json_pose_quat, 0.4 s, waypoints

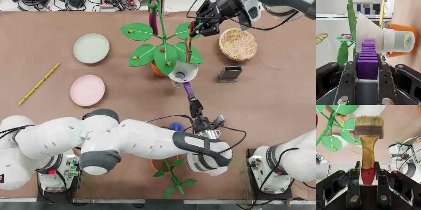R 407 -99 496, -9 70 -71, -99 -11 1, 30. L 267 -128 203, 96 27 2, 1 1 -100, 23. Camera -84 17 1053, 35 1 -94, 0 -100 -1
{"right": {"position": [0.407, -0.099, 0.496], "rotation": [0.249, -0.688, 0.618, 0.288], "gripper": 0.030}, "left": {"position": [0.267, -0.128, 0.203], "rotation": [0.568, -0.559, 0.424, -0.430], "gripper": 0.023}}

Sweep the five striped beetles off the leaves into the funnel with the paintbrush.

{"right": {"position": [0.396, -0.029, 0.497], "rotation": [0.250, -0.690, 0.611, 0.297], "gripper": 0.000}, "left": {"position": [0.256, -0.120, 0.196], "rotation": [0.597, -0.571, 0.387, -0.409], "gripper": 0.000}}
